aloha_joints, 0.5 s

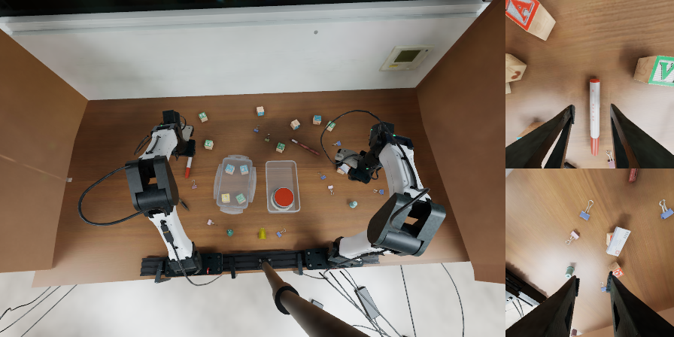R joints -20 95 72 -66 0 -75, 282 -346 127, 0 1 -100, 83 -56 0, 36. L joints 7 124 88 -43 1 15, 445 296 38, 19 1 -98, -12 -99 -3, 44. Camera 15 41 918, 36 -2 -93, -5 -100 0
[0.115, 2.157, 1.534, -0.748, 0.011, 0.256, 0.46, -0.348, 1.664, 1.257, -1.154, -0.004, -1.313, 0.37]

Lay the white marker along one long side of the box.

[0.120, 2.189, 1.489, -0.692, 0.032, 0.240, 0.46, -0.348, 1.664, 1.257, -1.154, -0.004, -1.313, 0.36]
